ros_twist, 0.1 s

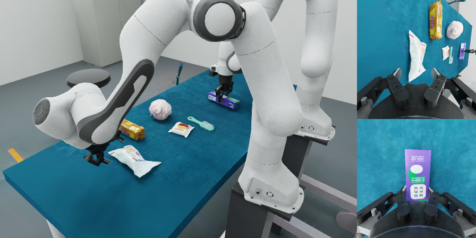R 413 -223 36, 0 -1 -100, -13 -99 1, 45. L 435 532 129, 4 -62 -78, -7 -78 62, 76. Camera -198 980 712, 52 -68 -52, -79 -61 0

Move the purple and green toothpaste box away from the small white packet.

right_twist: {linear: {x: 0.003, y: -0.004, z: 0.000}, angular: {x: 0.00, y: 0.00, z: 0.00}}
right_gripper: {position: 0.006}
left_twist: {linear: {x: 0.000, y: 0.000, z: 0.000}, angular: {x: 0.00, y: 0.00, z: 0.00}}
left_gripper: {position: 0.076}
